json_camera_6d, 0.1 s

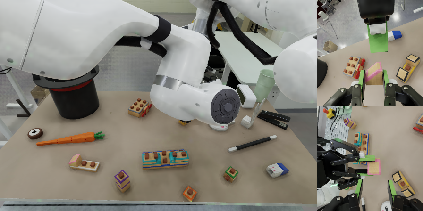R 106 -95 673, -31 95 10, -15 -15 98, 46. L 74 -32 667, -16 -10 98, 93 31 18, 32. Camera 562, 1 -78 -62
{"right": {"position": [0.106, -0.095, 0.673], "rotation": [-0.940, -0.286, -0.184, -0.145, -0.153, 0.977], "gripper": 0.046}, "left": {"position": [0.074, -0.032, 0.667], "rotation": [0.321, -0.946, -0.049, 0.934, 0.308, 0.181], "gripper": 0.032}}

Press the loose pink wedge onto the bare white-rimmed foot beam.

{"right": {"position": [0.102, -0.090, 0.676], "rotation": [-0.941, -0.284, -0.183, -0.146, -0.147, 0.978], "gripper": 0.046}, "left": {"position": [0.082, -0.033, 0.673], "rotation": [0.318, -0.946, -0.069, 0.935, 0.300, 0.187], "gripper": 0.000}}
